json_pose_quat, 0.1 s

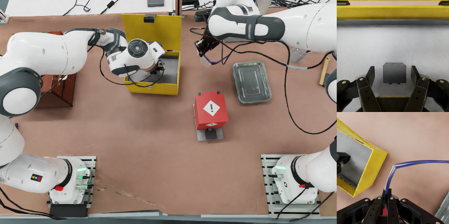R 534 -124 206, -10 25 -96, 34 -90 -27, 8. L 518 125 109, 34 -4 -94, -10 -99 0, 65. Camera -39 5 1038, 32 4 -95, -1 -100 -5
{"right": {"position": [0.534, -0.124, 0.206], "rotation": [0.133, -0.974, -0.180, 0.026], "gripper": 0.008}, "left": {"position": [0.518, 0.125, 0.109], "rotation": [0.011, 0.984, -0.049, 0.171], "gripper": 0.065}}

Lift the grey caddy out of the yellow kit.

{"right": {"position": [0.534, -0.124, 0.205], "gripper": 0.000}, "left": {"position": [0.519, 0.123, 0.111], "rotation": [0.011, 0.984, -0.048, 0.171], "gripper": 0.023}}
